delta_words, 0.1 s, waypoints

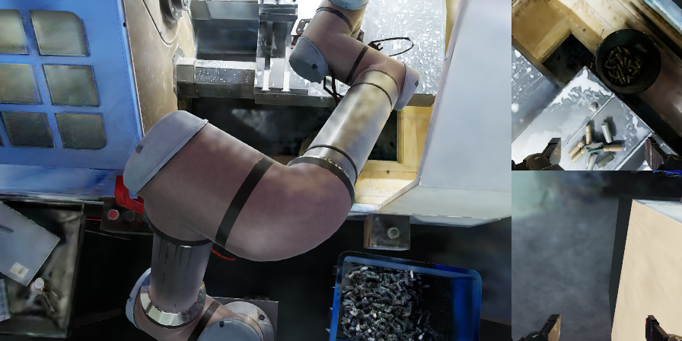R 760 616 178, 3 88 48, -100 1 5, 87. L 133 984 476, 1 100 0, -78 1 -63, 88. Camera 1351, -5 97 22, 100 5 0

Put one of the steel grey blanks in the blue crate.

L down 13 near 9 tipnear 1 ccw 13
